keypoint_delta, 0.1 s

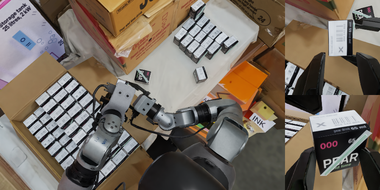R -60 704 156, -80 0 60, 60 -14 79, 42. L -73 646 124, 4 74 67, 89 27 -36, 32. Camera 854, 0 98 19, 100 0 0

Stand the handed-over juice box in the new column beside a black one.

R499498499503496505496498496 L500497501505499500497496503
